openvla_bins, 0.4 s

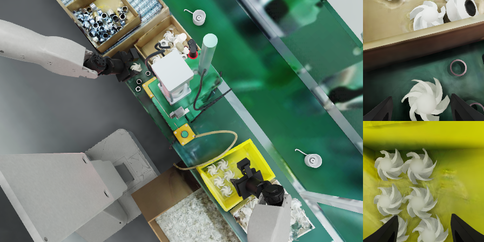R 220 219 1026, -37 -12 92, 84 -46 28, 54. L -199 -228 1113, 53 -16 83, 42 90 -9, 60. Camera 1117, -1 -11 -99

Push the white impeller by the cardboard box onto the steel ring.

128 128 128 128 128 128 150 130 128 139 129 128 128 163
